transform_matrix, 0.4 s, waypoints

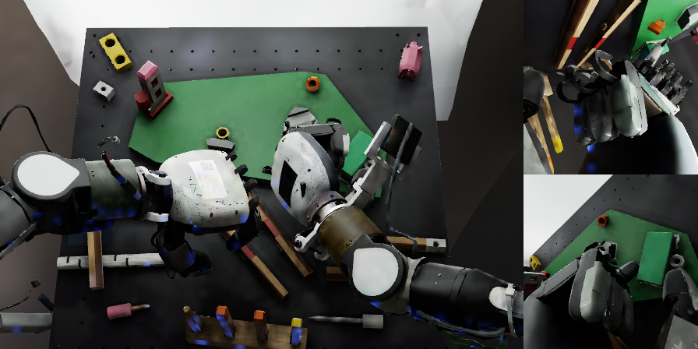R 491 -121 38, 23 -23 -94, -68 -74 2, 32, tips 40 99 67, 43 42 72, 23 74 2, 36 73 -13, 47 71 -29. L 376 41 58, -57 -29 -77, 55 -83 -9, 23, tips 35 -96 76, 32 -45 78, 25 -73 17, 41 -70 5, 56 -67 -8. Camera 153 -24 854, 38 1 -93, -4 -100 -3
right matrix: 0.701 -0.675 0.228 0.491 -0.634 -0.737 -0.234 -0.121 0.327 0.020 -0.945 0.038; gripper: 0.032; thumb: 0.040 0.099 0.067; index: 0.043 0.042 0.072; middle: 0.023 0.074 0.002; ring: 0.036 0.073 -0.013; little: 0.047 0.071 -0.029
left matrix: 0.612 0.546 -0.572 0.376 0.470 -0.833 -0.292 0.041 -0.636 -0.090 -0.766 0.058; gripper: 0.023; thumb: 0.035 -0.096 0.076; index: 0.032 -0.045 0.078; middle: 0.025 -0.073 0.017; ring: 0.041 -0.070 0.005; little: 0.056 -0.067 -0.008

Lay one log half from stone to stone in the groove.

right matrix: 0.701 -0.675 0.228 0.492 -0.634 -0.737 -0.234 -0.121 0.327 0.020 -0.945 0.045; gripper: 0.040; index: 0.043 0.042 0.073
left matrix: 0.612 0.547 -0.571 0.376 0.471 -0.832 -0.293 0.041 -0.636 -0.090 -0.767 0.058; gripper: 0.028; index: 0.032 -0.046 0.078
